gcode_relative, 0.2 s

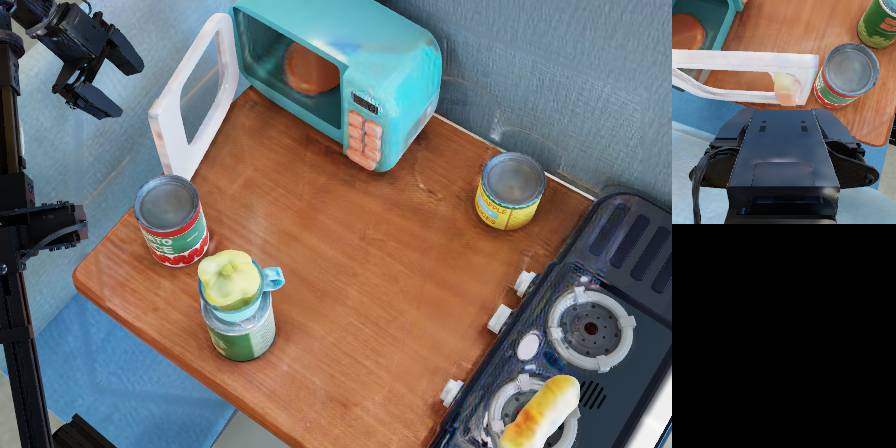R 372 255 146, 17 -54 -82, -96 -27 -2, 45. Camera 45 -224 859, 39 26 -88, 55 -84 0

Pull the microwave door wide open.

G91 G1 X-0.3 Y-0.2 Z-0.4 A-0.1 B0.1 C0.0 S45.9
